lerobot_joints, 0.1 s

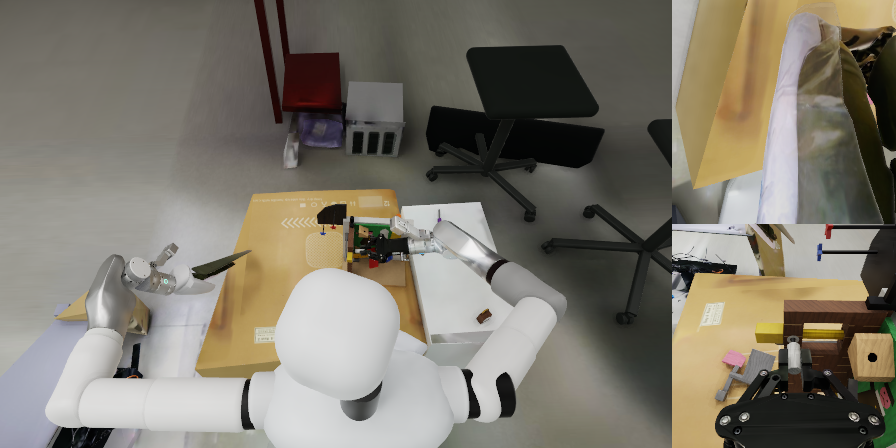R joints 68 44 -95 -67 -42 -53 -27, 479 -64 170, 8 96 -26, 100 -8 0, 11. L joints -38 85 55 -82 -31 0 -66, 384 417 113, 19 -48 -86, 19 -84 51, 70. Camera -160 33 1250, 56 -1 -83, -4 -100 -1
{"right_j1.pos": 68.0, "right_j2.pos": 43.9, "right_j3.pos": -95.0, "right_j4.pos": -66.8, "right_j5.pos": -41.7, "right_j6.pos": -52.9, "right_j7.pos": -26.7, "right_grip.pos": 15, "left_j1.pos": -37.6, "left_j2.pos": 84.7, "left_j3.pos": 54.5, "left_j4.pos": -82.0, "left_j5.pos": -31.4, "left_j6.pos": 0.4, "left_j7.pos": -66.0, "left_grip.pos": 100}

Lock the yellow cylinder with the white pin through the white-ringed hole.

{"right_j1.pos": 68.1, "right_j2.pos": 43.4, "right_j3.pos": -95.0, "right_j4.pos": -67.0, "right_j5.pos": -41.3, "right_j6.pos": -52.4, "right_j7.pos": -26.2, "right_grip.pos": 0, "left_j1.pos": -37.6, "left_j2.pos": 84.7, "left_j3.pos": 54.5, "left_j4.pos": -82.0, "left_j5.pos": -31.4, "left_j6.pos": 0.4, "left_j7.pos": -66.0, "left_grip.pos": 100}
